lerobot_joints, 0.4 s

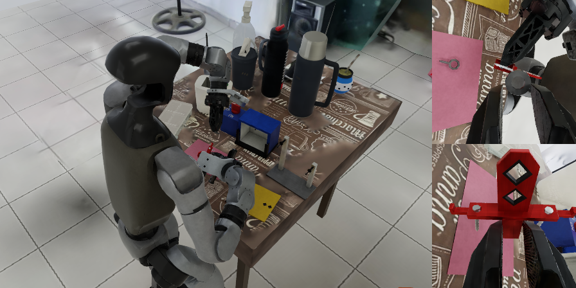R joints -9 -32 19 -19 -16 -26 52, 193 7 78, 15 92 -37, 66 19 73, 14. L joints -117 43 -111 22 -85 60 -76, 234 36 149, -48 -49 -73, -68 -32 66, 21. Camera -240 -574 864, 43 56 -71, 79 -61 0
{"right_j1.pos": -9.4, "right_j2.pos": -32.4, "right_j3.pos": 19.3, "right_j4.pos": -18.6, "right_j5.pos": -16.3, "right_j6.pos": -25.6, "right_j7.pos": 52.5, "right_grip.pos": 17, "left_j1.pos": -117.0, "left_j2.pos": 42.7, "left_j3.pos": -110.9, "left_j4.pos": 21.5, "left_j5.pos": -85.2, "left_j6.pos": 59.5, "left_j7.pos": -75.9, "left_grip.pos": 26}

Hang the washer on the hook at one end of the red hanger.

{"right_j1.pos": -9.5, "right_j2.pos": -32.2, "right_j3.pos": 19.4, "right_j4.pos": -18.3, "right_j5.pos": -16.3, "right_j6.pos": -25.6, "right_j7.pos": 52.4, "right_grip.pos": 0, "left_j1.pos": -115.6, "left_j2.pos": 43.2, "left_j3.pos": -110.4, "left_j4.pos": 20.0, "left_j5.pos": -87.0, "left_j6.pos": 60.0, "left_j7.pos": -73.8, "left_grip.pos": 21}
